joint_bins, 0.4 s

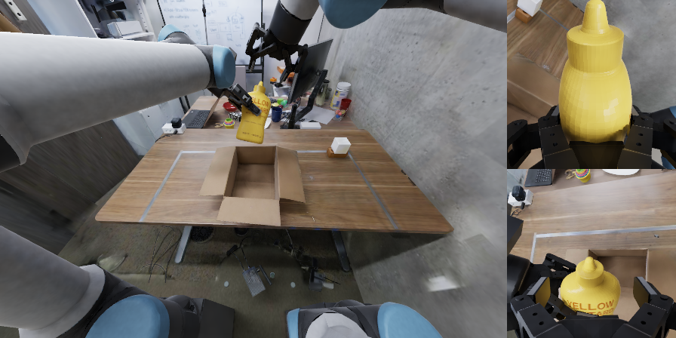R joints -176 -95 86 -109 -73 9, 532 -7 487, 43 32 -85, 6 -95 -32, 85. L joints -197 -83 92 -102 -142 41, 508 31 384, -20 -77 -61, -79 -24 56, 54. Camera 32 17 615, 69 3 -72, 2 -100 -2

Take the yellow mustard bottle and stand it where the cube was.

128 128 128 128 128 128 254 155 132 141 135 125 179 42
